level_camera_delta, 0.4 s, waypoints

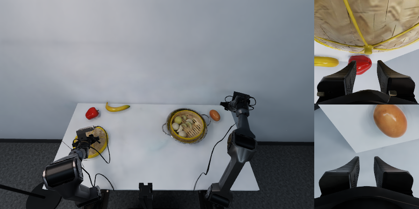R 491 797 607, 18 86 47, -93 0 36, 23. L -407 871 429, -25 65 72, -94 -1 -33, 34. Camera 951, 2 78 62, 100 -2 0

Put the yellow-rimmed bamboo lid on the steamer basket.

R500500500500500500501 L497521501500499500499
